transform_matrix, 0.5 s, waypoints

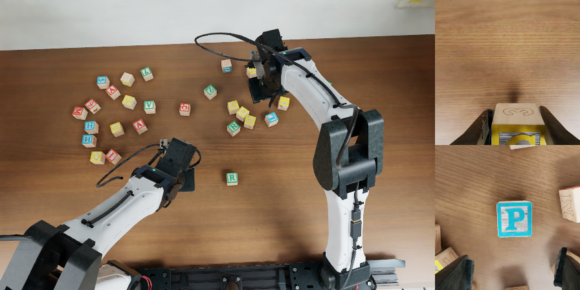R 510 -126 65, 28 6 -96, 24 -97 1, 57. L 272 123 33, 33 -3 -94, -1 -100 3, 29. Camera 69 24 793, 36 -1 -93, -4 -100 -1
right matrix: 0.928 0.243 0.282 0.510 0.236 -0.970 0.059 -0.126 0.288 0.012 -0.958 0.065; gripper: 0.057
left matrix: 0.944 -0.007 0.331 0.272 0.004 -0.999 -0.031 0.123 0.331 0.031 -0.943 0.033; gripper: 0.029

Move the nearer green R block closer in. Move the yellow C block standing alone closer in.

right matrix: 0.913 0.281 0.296 0.522 0.268 -0.960 0.085 -0.126 0.308 0.002 -0.951 0.071
left matrix: 0.955 0.012 0.296 0.260 0.007 -1.000 0.016 0.131 0.296 -0.013 -0.955 0.017; gripper: 0.018
